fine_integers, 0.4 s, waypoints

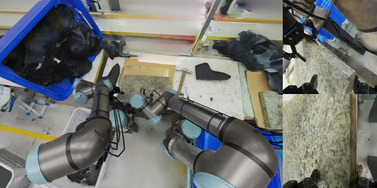R 185 90 108, 35 0 -94, -94 -3 -35, 66. L 176 259 127, 4 -79 -62, -51 52 -69, 67. Camera -93 -3 981, 33 12 -94, 14 -99 -8
18518,8982,10789,-20574,19959,-3742,6637,17649,25870,12699,7230,-25606,12595,6709

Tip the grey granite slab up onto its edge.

19723,9198,13195,-21160,20382,-2859,2599,19139,25914,14770,7611,-24840,12045,6621
